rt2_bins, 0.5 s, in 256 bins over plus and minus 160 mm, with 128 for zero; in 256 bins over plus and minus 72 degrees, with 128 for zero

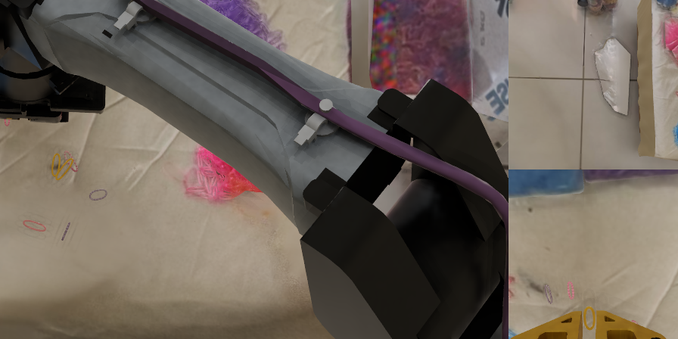R 300 62 40, 3 7 -100, -1 -100 -7, 3. L 270 352 306, 48 1 -88, -1 -100 -2, 93. Camera 54 2 790, 25 -13 -96, -1 -99 13

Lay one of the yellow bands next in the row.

0 127 127 127 127 129 127 255 128 128 128 128 128 128 0
